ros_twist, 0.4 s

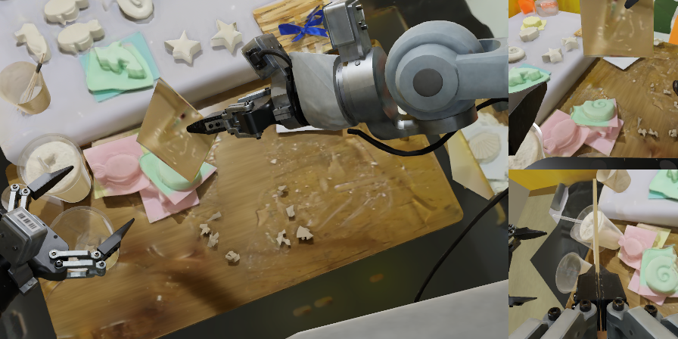R 380 67 235, 19 83 -53, 50 -55 -67, 2. L 330 191 218, 56 -75 -36, -80 -60 -1, 101. Camera 108 56 920, 28 -7 -96, -23 -97 0

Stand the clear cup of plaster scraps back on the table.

right_twist: {linear: {x: -0.014, y: -0.076, z: -0.058}, angular: {x: -0.15, y: -0.21, z: 0.34}}
right_gripper: {position: 0.000}
left_twist: {linear: {x: -0.073, y: 0.095, z: -0.068}, angular: {x: 0.09, y: 0.07, z: 0.13}}
left_gripper: {position: 0.101}
